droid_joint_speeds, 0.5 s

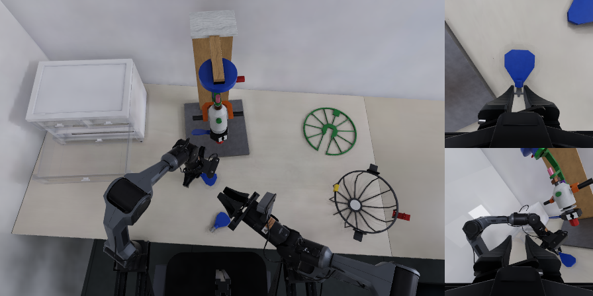R joints 62 56 -23 27 -33 14, 165 -16 313, 57 82 1, 65 -45 -61, 25. L joints -34 113 -70 -8 51 84, 303 90 49, -2 -11 -99, -95 32 -1, 18. Camera -6 -3 1088, 37 0 -93, 6 -100 2

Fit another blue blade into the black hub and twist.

[0.00, 0.00, 0.00, 0.00, 0.00, 0.00, 0.76, -0.04, -0.34, 0.07, -0.03, -0.05, 0.08, 1.00]
